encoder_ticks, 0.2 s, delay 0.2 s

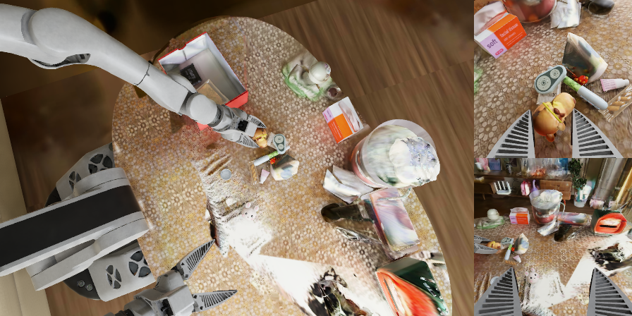R joints -107 1 11 -163 4 -56 7, 345 -280 308, 77 -2 -63, -1 -100 2, 119. L joints -7 20 108 -57 -70 15 7, 622 23 53, 51 -31 -80, -71 -68 -19, 61. Camera 432 -170 1118, 8 14 -99, 90 -44 1
829,2058,2175,188,2088,1416,2124,119,1967,2280,3276,1404,1255,2216,2133,61

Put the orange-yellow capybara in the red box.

829,2058,2175,188,2088,1416,2124,119,1901,2504,3270,1064,1201,2264,2311,56
